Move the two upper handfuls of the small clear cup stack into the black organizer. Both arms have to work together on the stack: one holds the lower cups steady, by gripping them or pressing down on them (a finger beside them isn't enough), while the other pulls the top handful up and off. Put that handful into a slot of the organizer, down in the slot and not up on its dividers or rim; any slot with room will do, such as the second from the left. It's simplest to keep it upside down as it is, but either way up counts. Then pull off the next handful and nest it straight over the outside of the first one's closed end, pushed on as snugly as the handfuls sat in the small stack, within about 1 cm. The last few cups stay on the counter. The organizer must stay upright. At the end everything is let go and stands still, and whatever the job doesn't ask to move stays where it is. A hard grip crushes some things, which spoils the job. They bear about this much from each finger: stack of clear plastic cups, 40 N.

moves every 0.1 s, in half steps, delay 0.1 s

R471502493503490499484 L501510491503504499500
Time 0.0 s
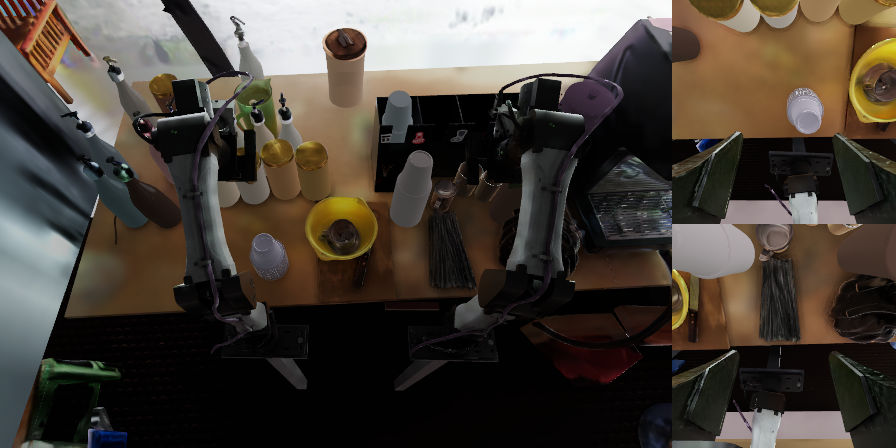C561 R581672365498590544600501503087 L446668366498587548600502502087

R442502487506482502484 L502522482506510499500
R417502481509474501490 L504526474510514499500
R411492476514474500500 L506516473517516499500
R412490477518476502500 L505512477523520501500
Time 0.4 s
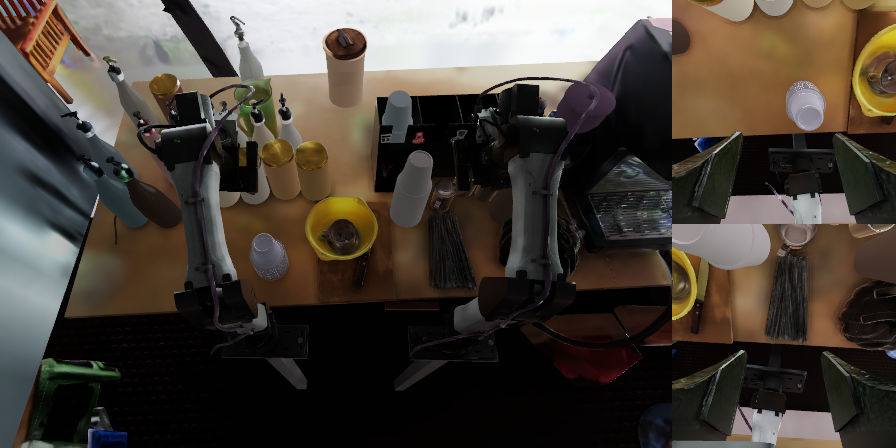C561 R572675363492590543599502515072 L446675363500589546600500499087

R415494481517478504500 L506516480523522501500
R418498483515480502500 L507524481522522500500
R418500488515480502500 L508526484523524498500
R419500489515480502500 L508526484523524498500
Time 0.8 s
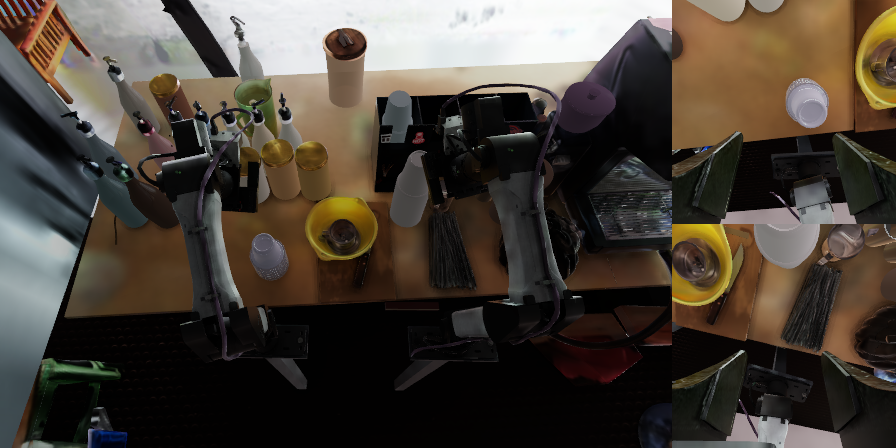C561 R555676359482587545594502534072 L447682356505586551600500490087

R421500490516480505500 L509528482525526497500
R421500490517480506500 L510532480527526498500
R423500491517482506500 L512534481527526498500
R422500493516480508500 L513536483528528497500
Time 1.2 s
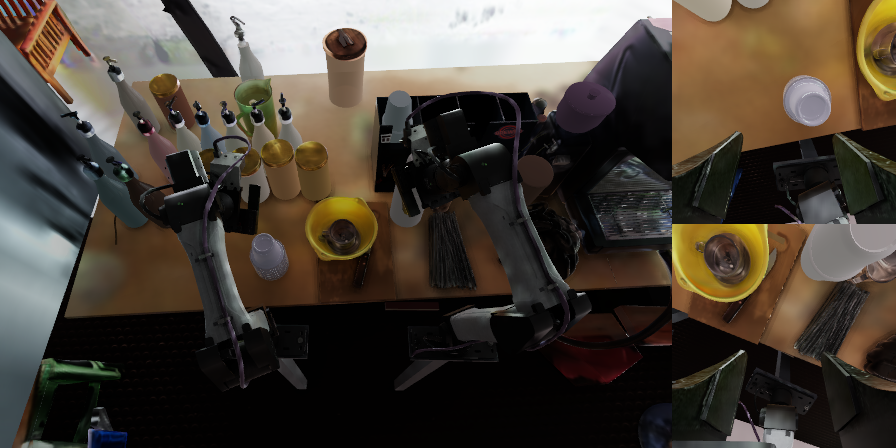C561 R541678356473585545587502549072 L447690350512582557598498482087

R421500494518480509500 L512540484529530495500
R424500497518480509500 L514542485528530497500
R419502496517478511500 L517542487529530495500
R418500498517478511500 L519540488531530496500
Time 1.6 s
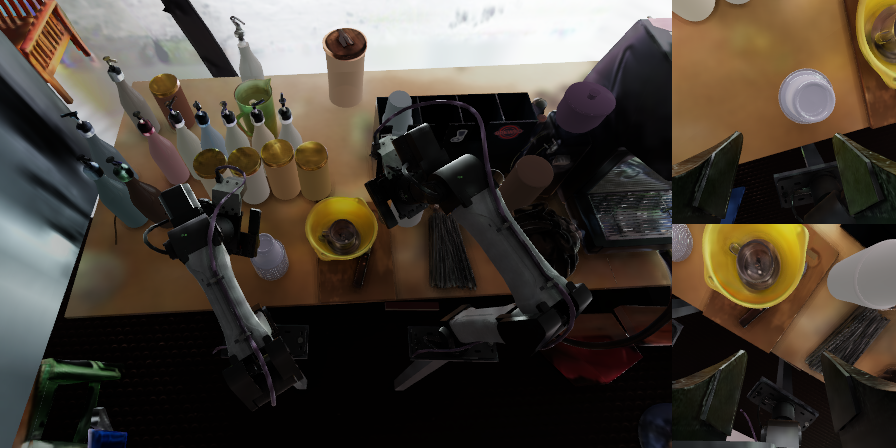C561 R529681353464583544578501562072 L447700344519576562596497474087

R423500498516480512500 L518536490529528495500
R419506501516478512500 L519536493529526495500
R413512502513476513500 L520536494529526495500
R418512502511476512500 L518534495527522496500
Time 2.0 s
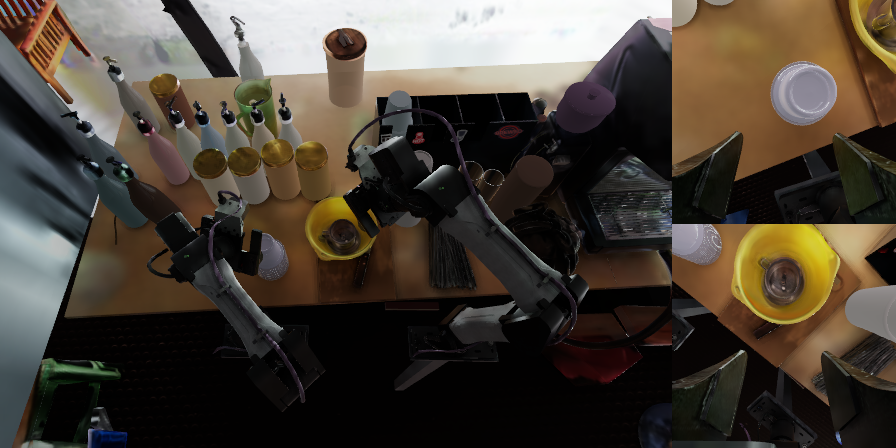C561 R517683351455579542569501572072 L448709341527569567594496467087

R412514504511472512500 L519534496527522496500
R409518501511468512500 L519534496527520496500
R411516498510468514500 L521530497525518494500
R408518496509466515500 L520530498527516496500
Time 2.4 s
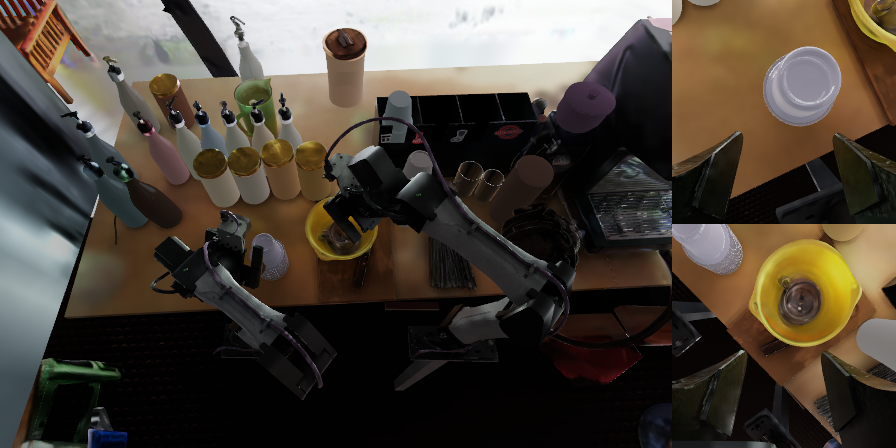C561 R506688351448576538559500581072 L448717338531563571592497462087

R405518496509464515500 L521534501526514493500
R411516495509466515500 L519534500524512492500
R409520494508462517500 L517530504524512492500
R404522494508460517500 L513526506525510494500
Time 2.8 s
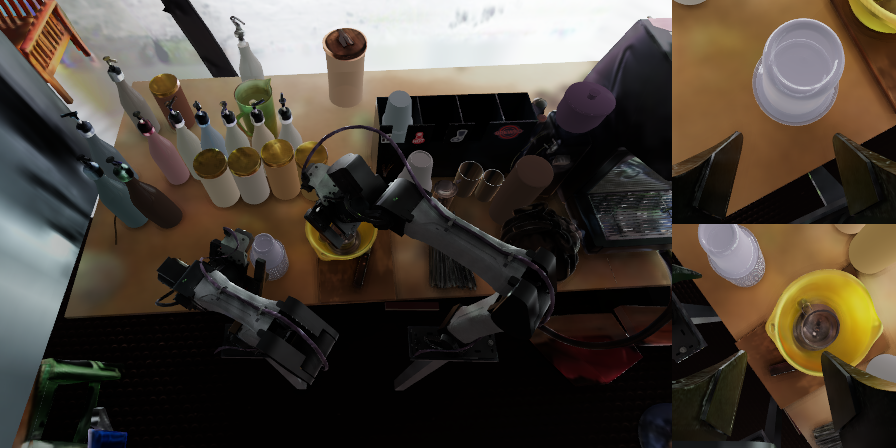C561 R496692350440573532548500588072 L449724337535558573591497458087

R413516495506464516500 L515520507522508495500
R410520492506462516500 L513518509522506495500
R415518491505462518500 L511514509521504497500
R418518491505462518500 L509514508519502493500
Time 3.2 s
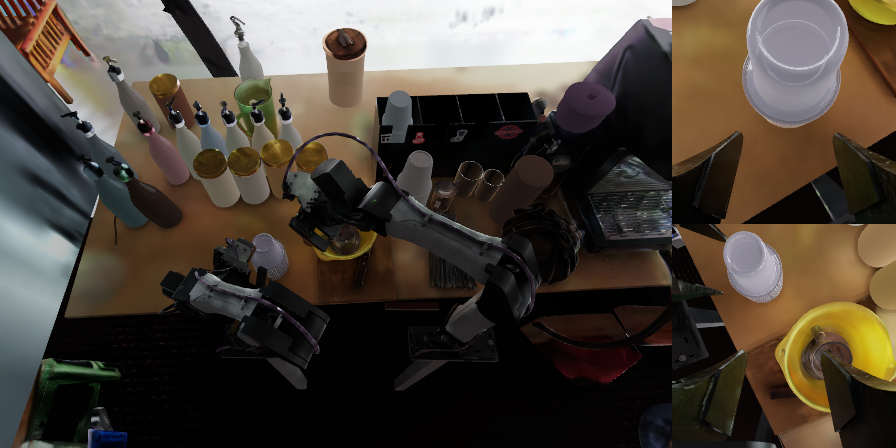C561 R484698350432570522532501595072 L450731337539552576589499455087

R437510491505470515500 L509504508516502494500
R444506491505474515500 L508498510515500495500
R450502489505476515500 L509494508514500497500
R450506489504478512500 L510494506513498494500
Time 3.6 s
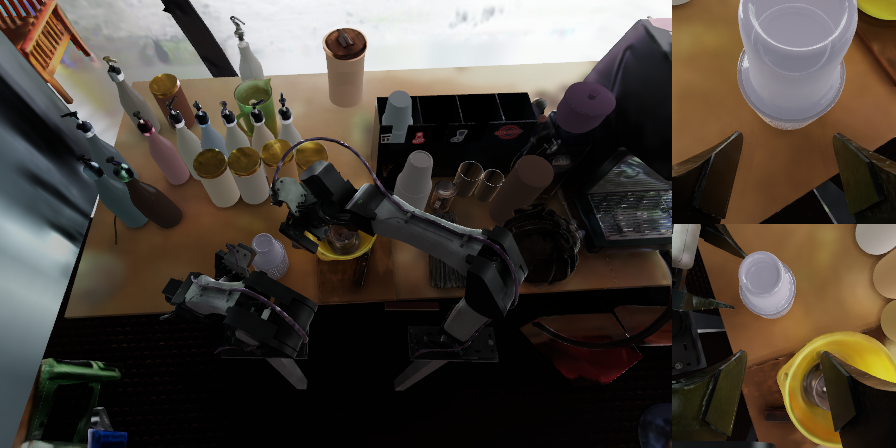C561 R478701351428567516522501597072 L450734337540550577589499454087

R454510490502480511500 L510494506510498492500
R460508489502480508500 L513492506510498492500
R463502491501482510500 L513492506509498489500
R465500492501484510500 L516492505509498489500
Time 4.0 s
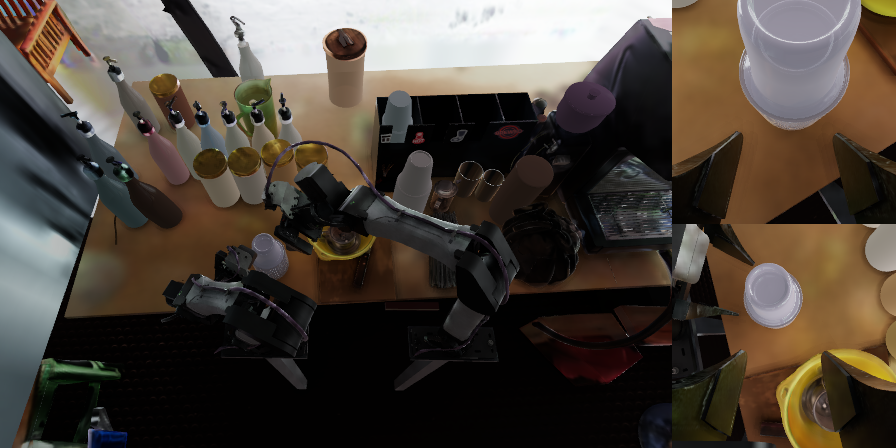C561 R473704350426566511515501599072 L450734337539549578589502454087

R463496491502484511500 L514494504509498489500
R464494494502484511500 L514494504508498491500
R469490492504486509500 L513490506508498491500
R474488493502488508500 L513488506506498490500
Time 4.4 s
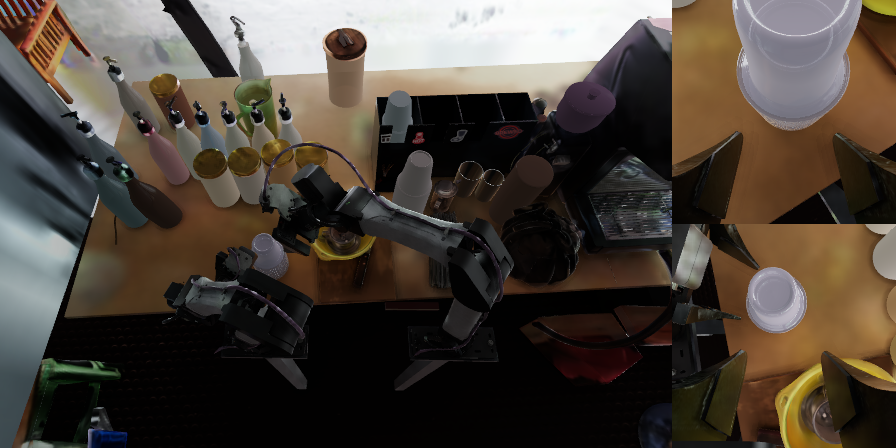C561 R471706350425565508511501599072 L450735337539548578589502454087

R475484494504490509500 L514488504506498490500
R475482494502492508500 L516488505508498488500
R475482494502492508500 L515490502505498489500
R477482495502492508500 L513492501504498490500
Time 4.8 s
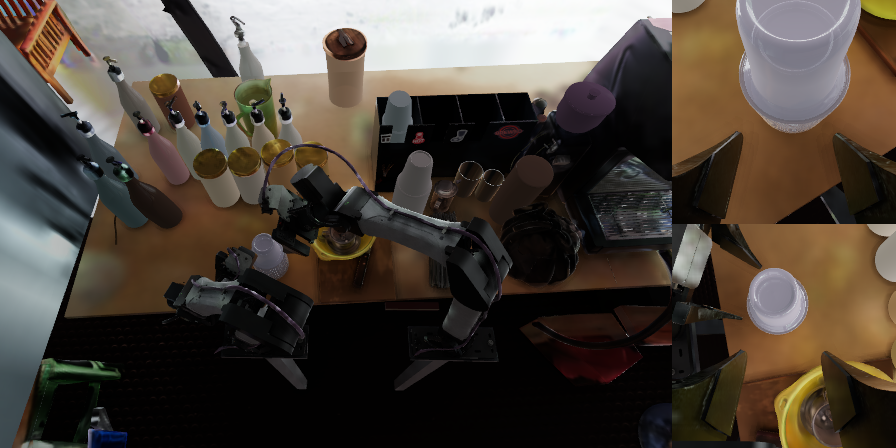C561 R471706350424565507510501599072 L450734338540545580589502454087

R482484495502494508500 L510494499500500493500
R487486499503496507500 L508498498
R493490500 L504500498
R496494500
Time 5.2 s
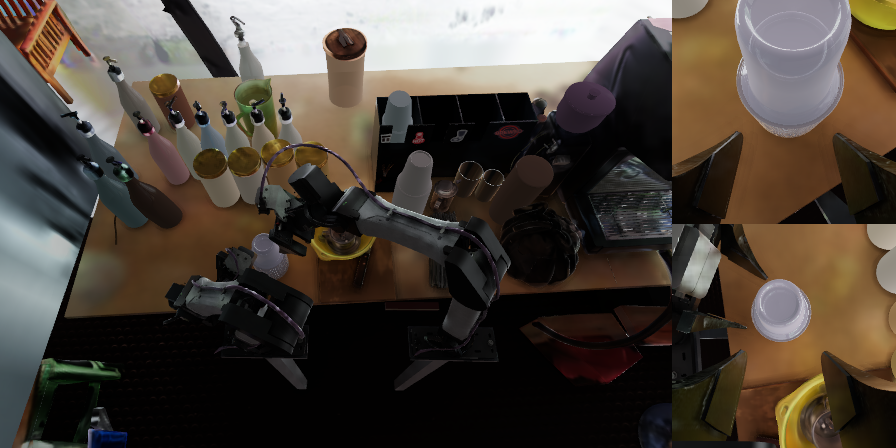C561 R468704349422562505507501600072 L451734338541544580589500455087

hold
hold
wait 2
R490510501498496499500 L504506509507502497500
R479520499498492499500 L508512517513502494500
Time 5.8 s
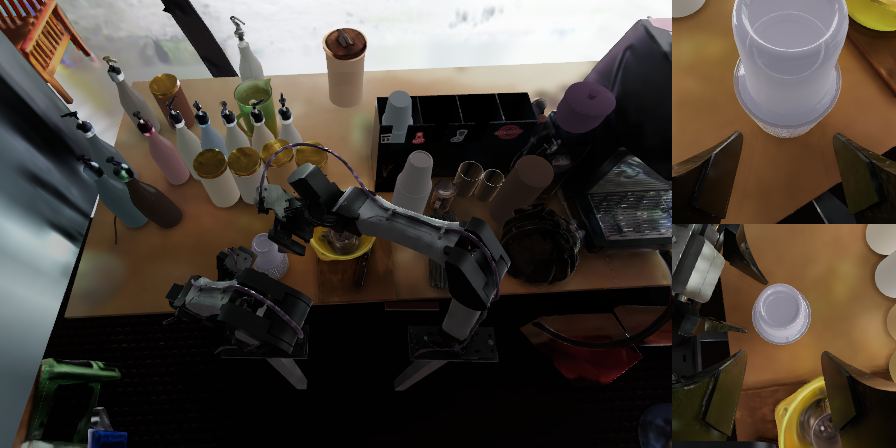C561 R468704349422562505507500600072 L452734338542543580589499455087

R468528498500488500500 L509516523518504495500
R465532495500484500500 L506514528521504497500
R463528495500484500500 L500510531521502501500
R463524498502484501500 L498510529521500501500
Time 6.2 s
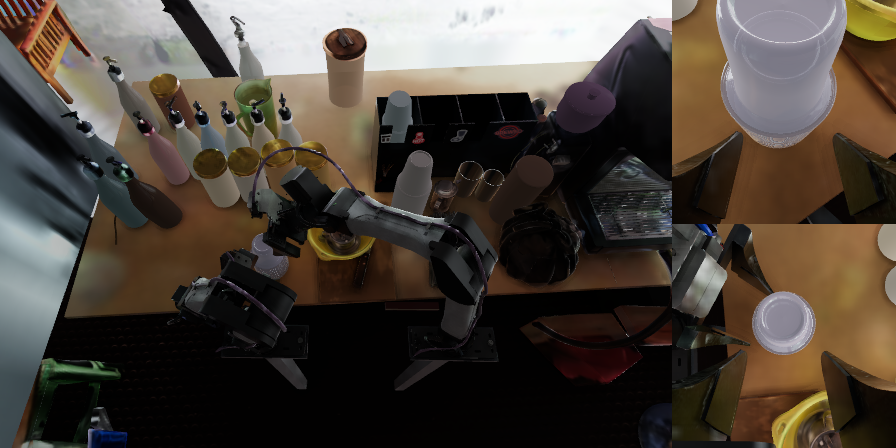C561 R464708349422563500501501600072 L455736340545536581588494453087

R475514498501488503500 L495504523515500502500
R479514496499488502500 L492502521513500501500
R481514497500488500500 L494500517511500502500
R478516498500488500500 L498502515509500501500
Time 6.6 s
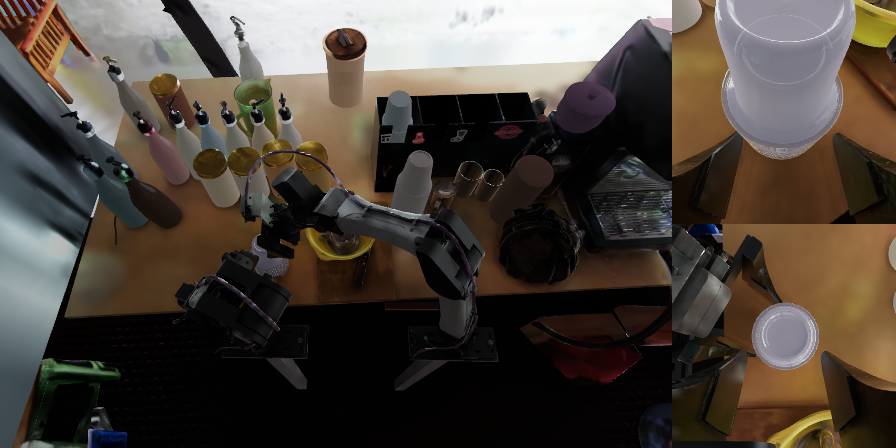C561 R458711349422562495494501600072 L455738342546531584588497453087

R486516496500492500500 L498502511506500502500
R490516494498494499500 L496500510508500503500
R489514495498494499500 L495498508507500504500
R488516497498492499500 L497500508506500502500
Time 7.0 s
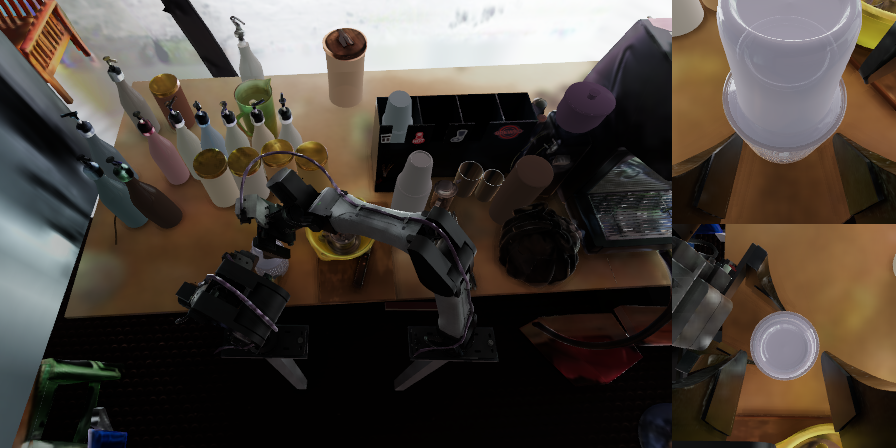C561 R456713349422562492491500600072 L455738343545529584588497453087

R486518496498492499500 L498500506
R488518497498492499500 L500500507
R492512495 L500500504
R495508497
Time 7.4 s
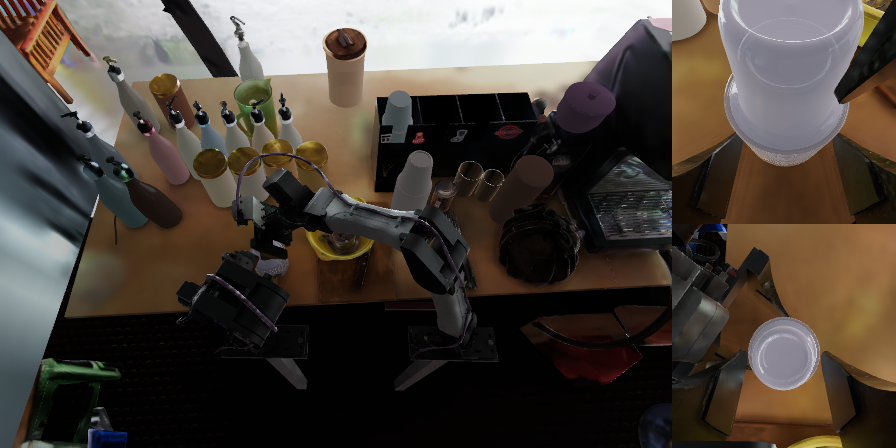C561 R454715349422562490487500599072 L455738344546528585588498453087

R499506497 L496498502
R499506497
R501506498
R501508498
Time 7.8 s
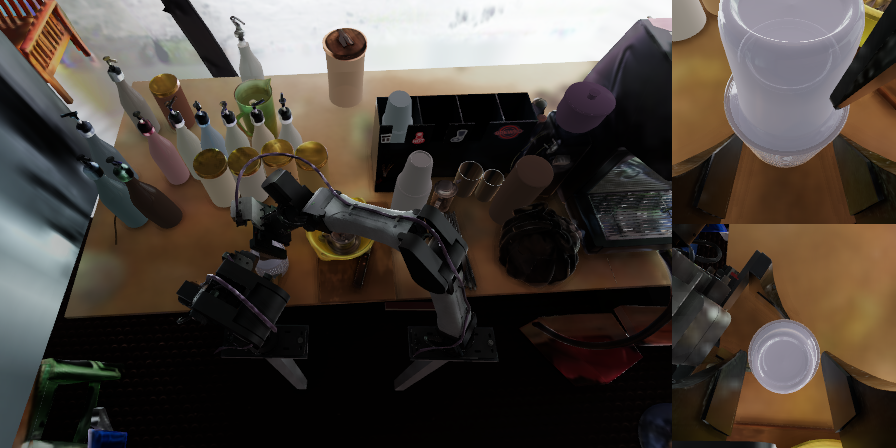C561 R454715349422561489487500599072 L455738344545527585588498453087

R501506498
R501504498
hold
hold
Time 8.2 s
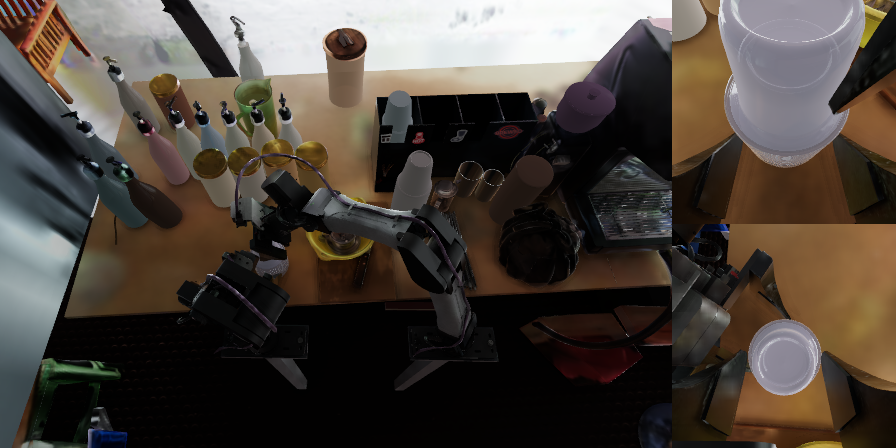C561 R453715349422561489486501599072 L455738344545527585588498453087

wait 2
R503502499
R503502499499500497494 L500500500500500500494
R503502499499500497494 L500500500500502500494
R503504499499500497487 L500500500500500500487
R505506496499500497487 L500500500500500500487
R507506497499500497487 L500500500500500500488
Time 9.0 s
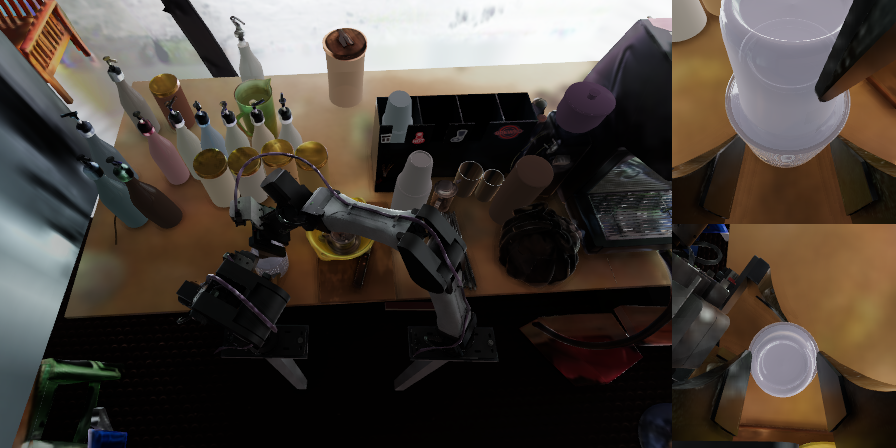C561 R453715349422561489486500599062 L455738344545527585588498453081

R507506497499502497487 L500500500500500500494
R505506496499502497494 L500500500500500500494
R505506496499500497494 L500500500500500500494
R507506497499500497494 L500500500500500500504
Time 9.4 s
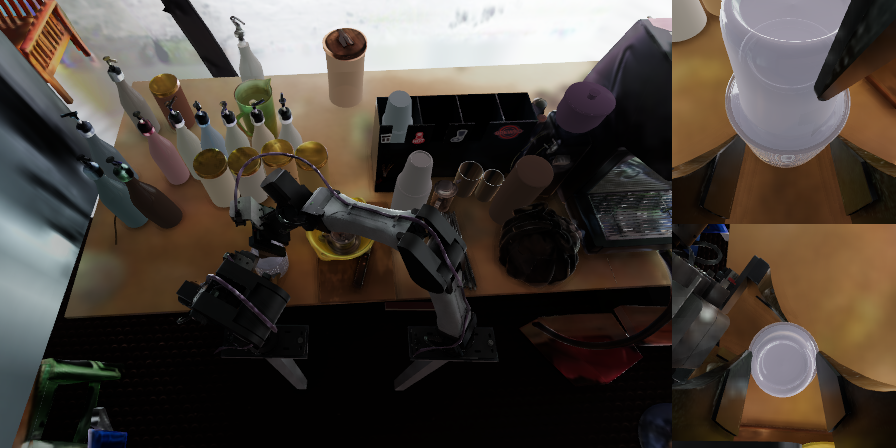C561 R453715349422561489486500599061 L455738344545527585588498453081

R507506497499502497504
R504506498
R506506499
R506506499
R506506499
R506506499
R506506499
R506506499
R506506499
R506506499
R506506499
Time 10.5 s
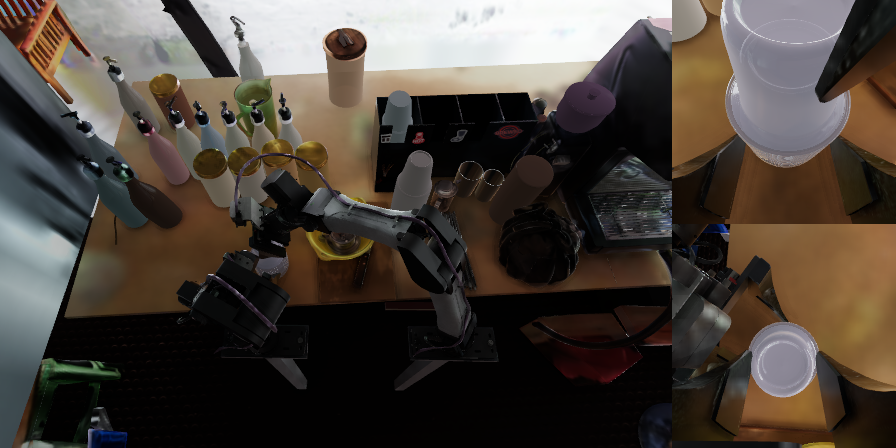C561 R453715349421561489486500599061 L455738344545527585588499453081

R504506498
R504504498
R504504498
R503504499
hold
R501496498
R501488498
R503474499
R503460499
R502440501
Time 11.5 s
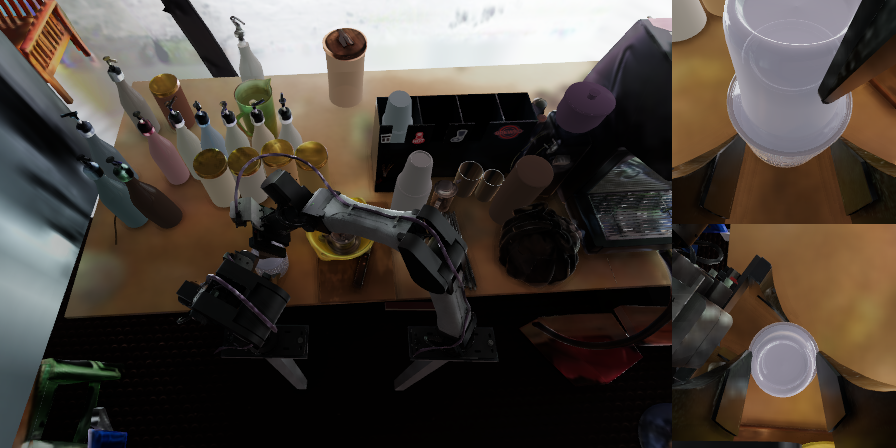C561 R454715348422562489487500599061 L455738344545527585588498453081

R502420504
R501398506498498506500
R503388507499496509500
R510376514500500512500
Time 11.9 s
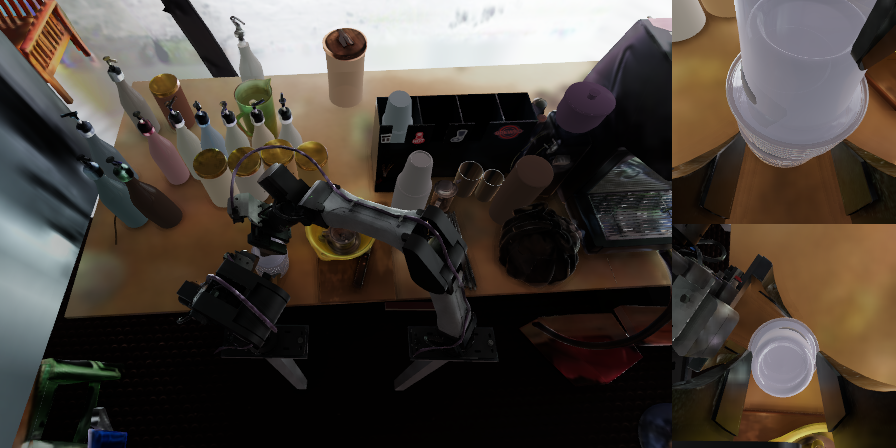C561 R455708348426566489488502599061 L455738344546527585588498453081

R519368519501502513500
R537360531504512517500
R556350543504520519500
R574346554505534522500
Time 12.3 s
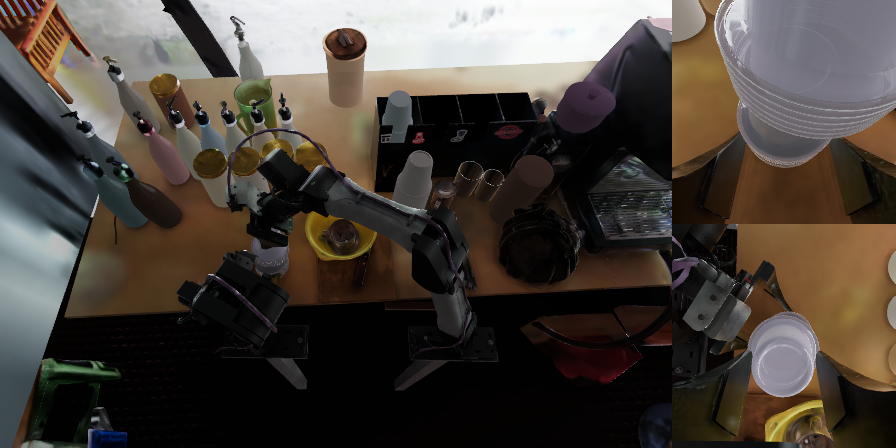C561 R460698350427568491491504600061 L455738344546527585588498453080

R551368547508528521500
R552370552511532524500
R551384554511534524500
R560386562512540522500
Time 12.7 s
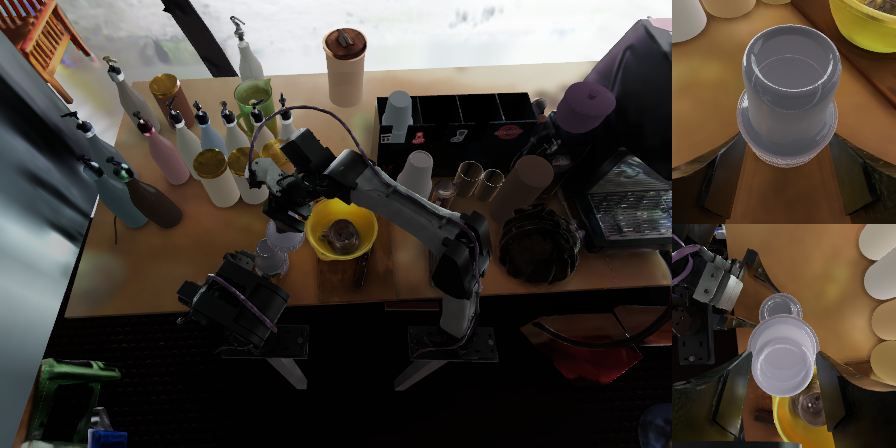C561 R471687354426567502507505600061 L455738344546527585588499453080

R557390560514538523500
R557400555514538523500
R560408555513538520500
R554416553512534519500
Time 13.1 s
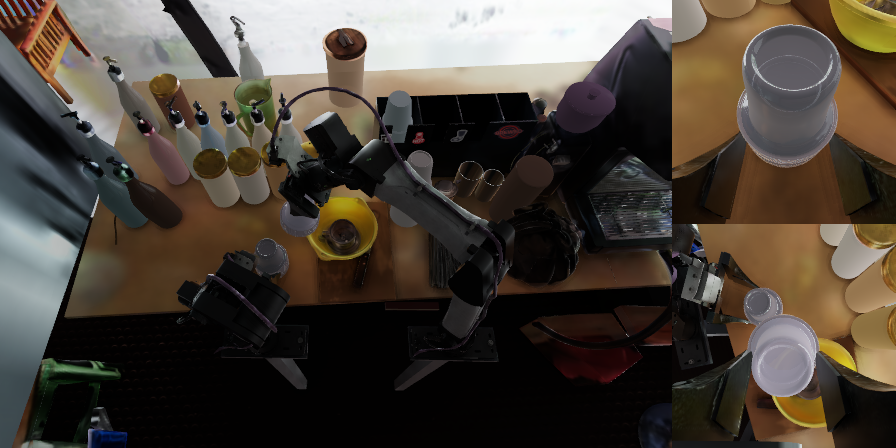C561 R481678360426565517526503597061 L455738344546527585588499453080

R556412557513536520500
R560408559515538521500
R556410554518534521500
R561406558519536522500
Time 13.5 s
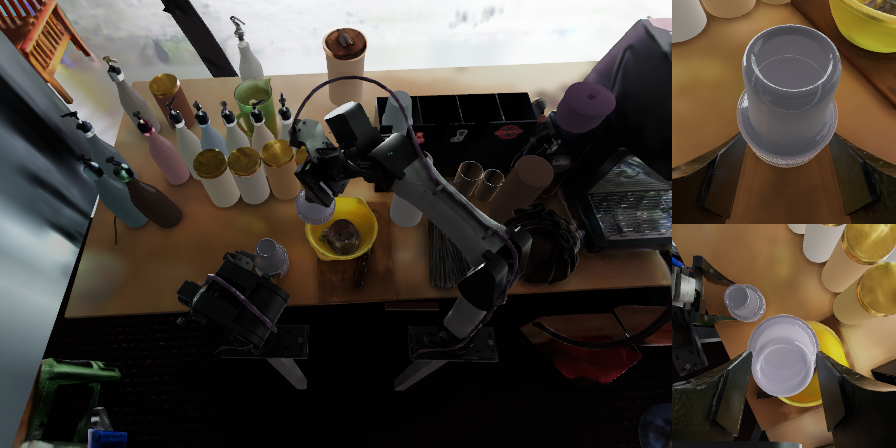C561 R491674366430564531542503591061 L455738344546527585588499453080

R564406560519538522500
R558412558520534520500
R563410561522536521500
R565406562522536521500
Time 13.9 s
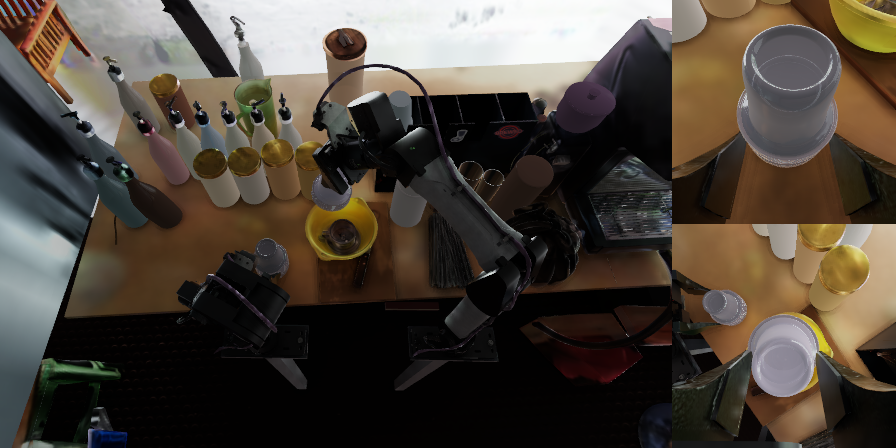C561 R500670372435563543557502582061 L455738344546527585588499453080

R561404560524534522500
R565400562527536522500
R565394565529536521500
R562390563531534522500
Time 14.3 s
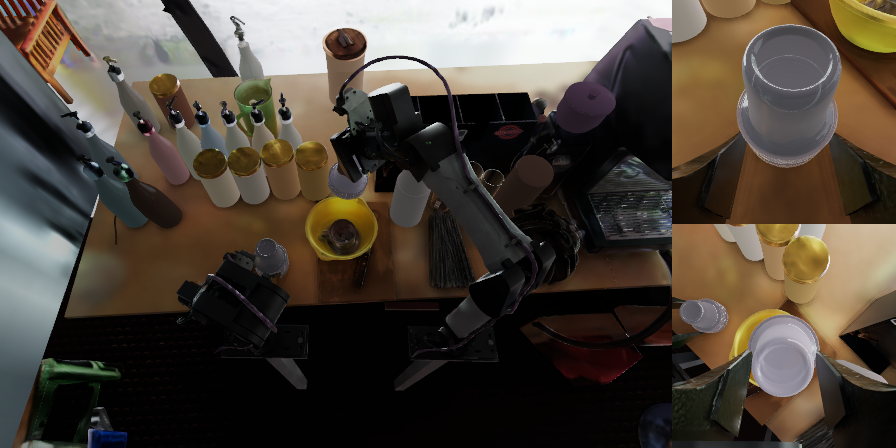C561 R510668379443562554570502571061 L455738344546527585588499453080

R566386568534534521500
R567386569535534523500
R566384571538534522500
R569384575539534520500
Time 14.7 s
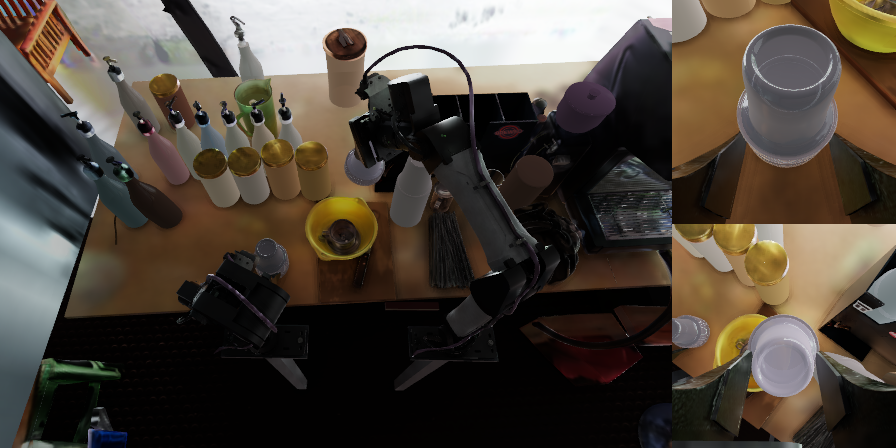C561 R520665387452560564581502559061 L455738344546527585588499453080

R568380579542534520500
R569376585544534521500
R571384590545534519500
R570394594544532516500
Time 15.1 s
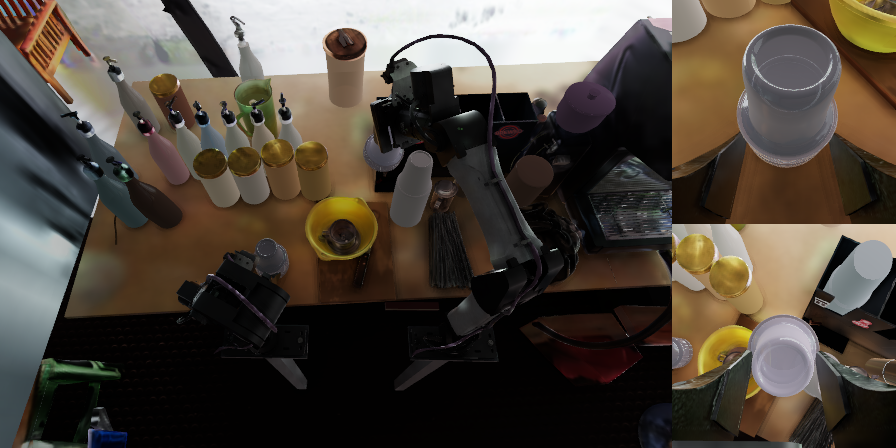C561 R531660394463556574590501544061 L455738344546527585588499453080

R570404599541530514500
R549410583537522512500
R551410584537522512500
R555410585539522510500
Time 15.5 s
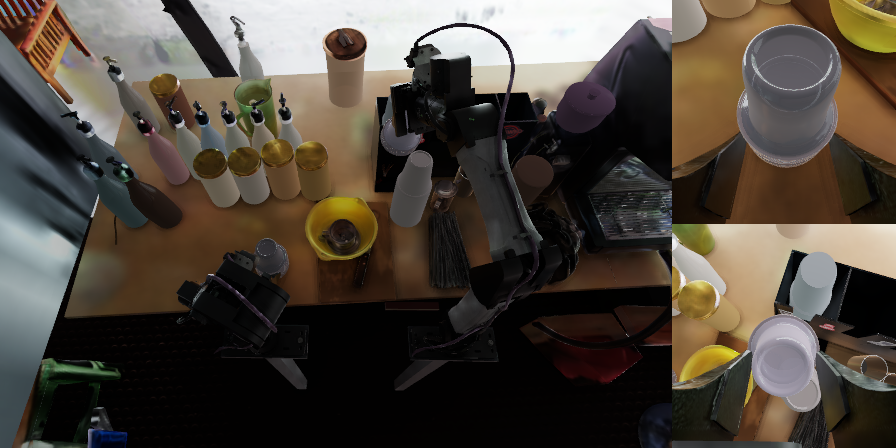C561 R539659401471554579594500534061 L455738344546527585588499453080

R569408596540524511500
R554412582539520510500
R554418582538518508500
R557420586538518508500
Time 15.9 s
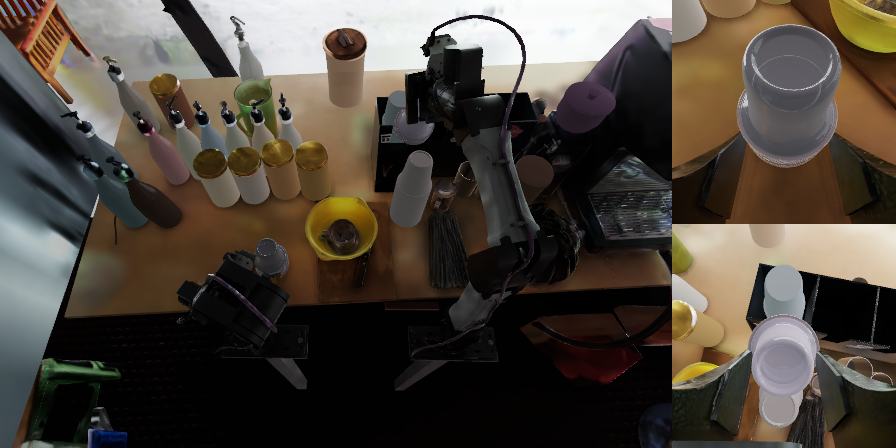C561 R548660410480552583597500524061 L455738344546527585588499453080

R571420597541522507500
R559420583539518506500
R553432577535516505500
R548436573535514505500
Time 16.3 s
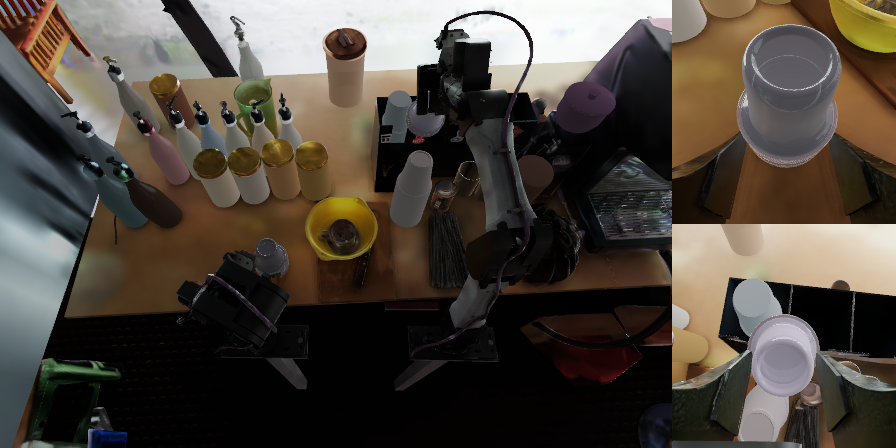C561 R555662417487552585599499516061 L455738344546527585588499453080

R552440578536514504500
R554442575534514503500
R541436566534512503500
R532436558534510503500
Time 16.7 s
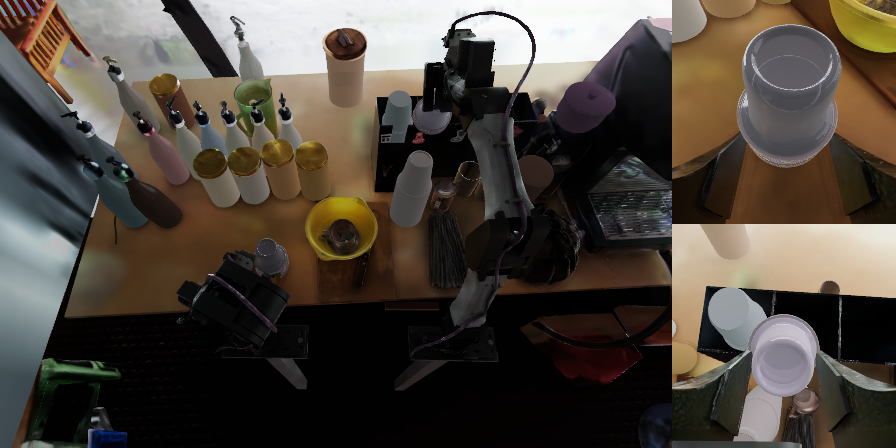C561 R561666423492553585599499510061 L455738344546527585588499453080

R528434553534508503500
R529440552531506503500
R529448552529506502500
R527452550527506503500
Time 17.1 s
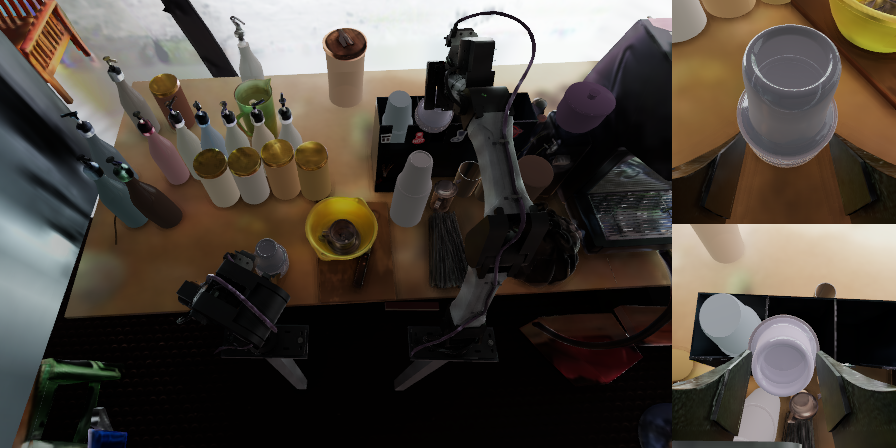C561 R562666425493551586600500509061 L455738344546527585588499453080

R527458550527506503500
R528464549525506502500
R528468549523506501500
R528468546523506501500
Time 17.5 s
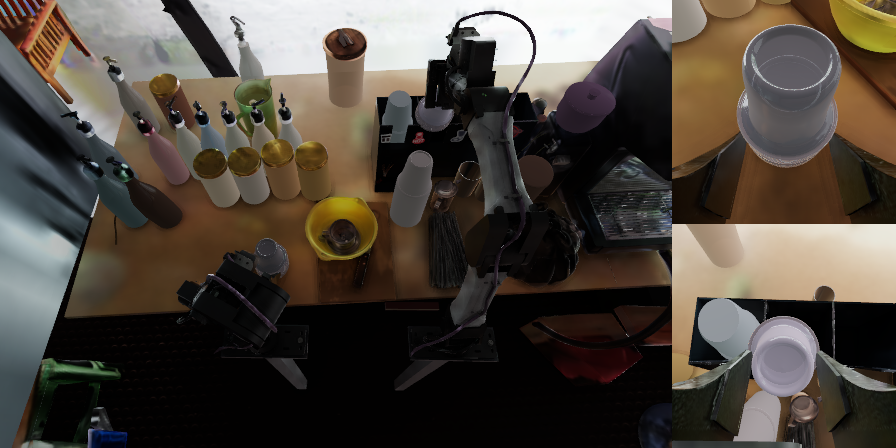C561 R562666426493550586600500508061 L455738344546527585588499453080

R529468544522506500500
R527468543522504500500
R528468542522504500500
R528468542522504500500
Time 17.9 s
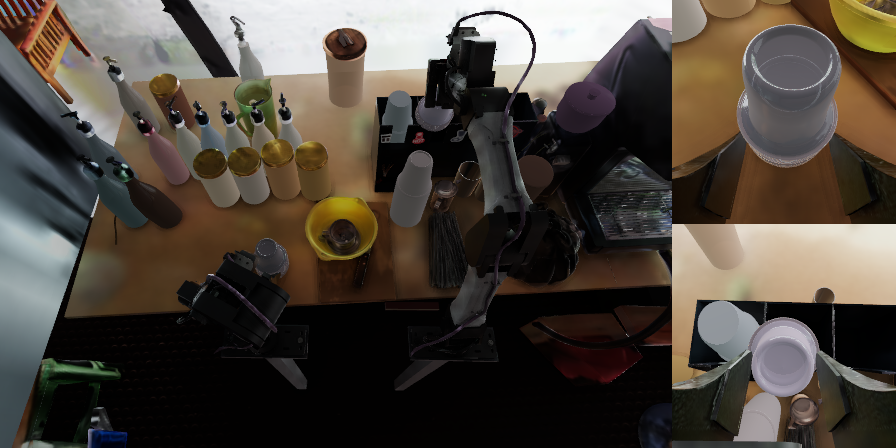C561 R562666426493549587600500508061 L455738344546527585588499453080

R528468542522504500500
R524468537520504498500
R518470528515504498500
R514472519514502497500
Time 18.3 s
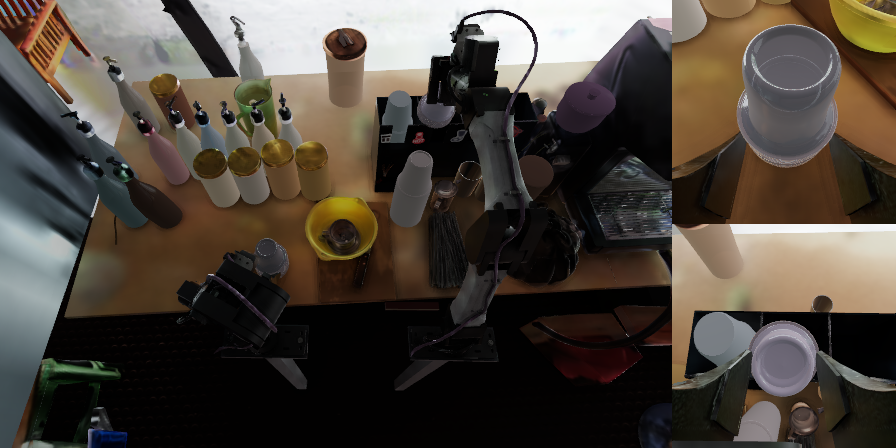C561 R564666430493545589600502507061 L455738344546527585588499453080

R512472510512502496500
R508472505509502496500
R496478500506500499500
R484480499506496502500
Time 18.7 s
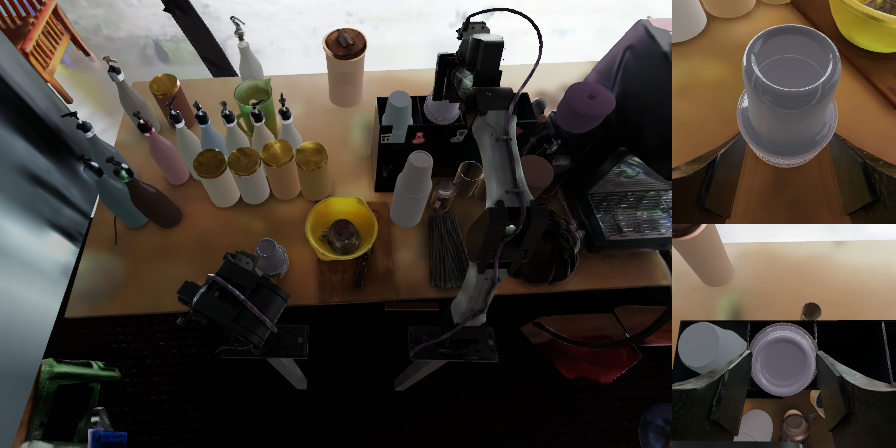C561 R568665432497543590600499504061 L455738344546527585588499453080

R481480497505496503500
R484484499
R485484498
R487488499
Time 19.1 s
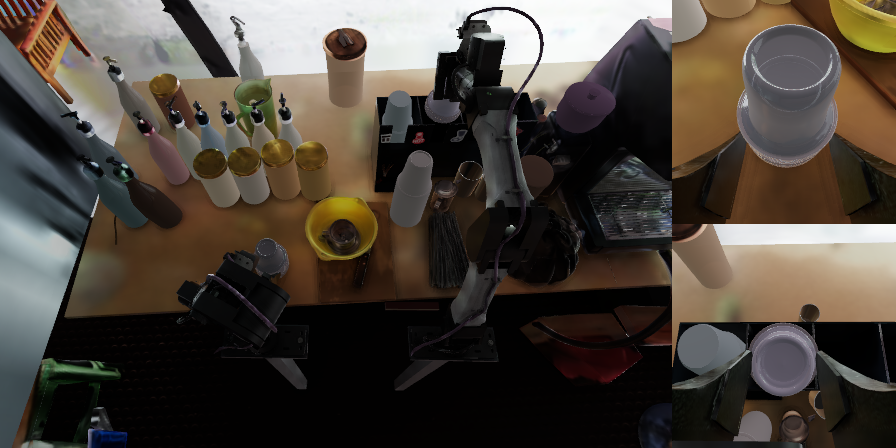C561 R568663432497542591600499504061 L455738344546527585588499453080

R488492497
R490494496
R492494497
R495494497
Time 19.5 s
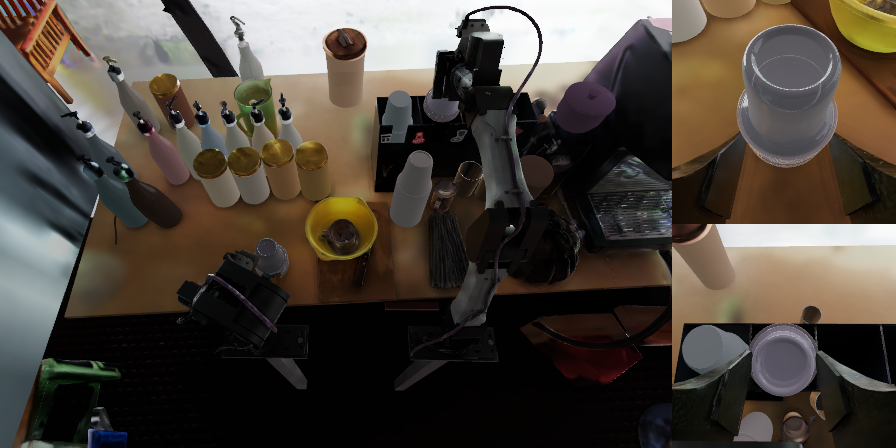C561 R567663432497542591600499504061 L455738344546527585588499453080

R497494498
R499494497
R499494497
R499494497
